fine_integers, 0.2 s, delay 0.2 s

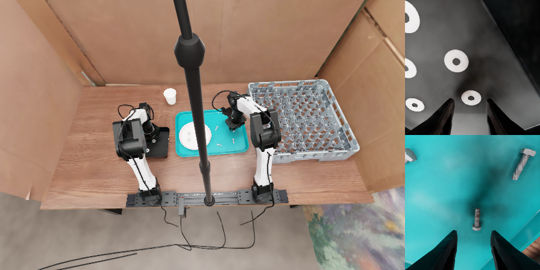R 379 -164 42, 0 1 -100, 54 -84 0, 33. L 328 297 24, -3 -1 -100, 78 -62 -2, 31. Camera -187 10 989, 49 0 -87, -2 -100 -2
37910,-16428,4182,-30091,-8865,-41,3326,32812,29744,2370,-28206,-13672,451,3098

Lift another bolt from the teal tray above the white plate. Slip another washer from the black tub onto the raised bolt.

37585,-16670,3847,-30129,-8656,215,3408,32860,29827,2567,-28253,-13684,367,3178
